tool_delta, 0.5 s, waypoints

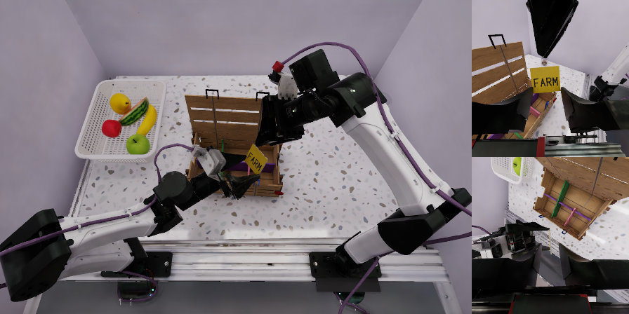R 74 553 365, -58 77 26, 80 48 36, 39. L 30 616 325, 85 -14 51, 50 -10 -86, 63. Camera 850, 0 87 50, 100 0 0

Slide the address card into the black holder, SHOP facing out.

R489501522507502501492 L503500500500502500487
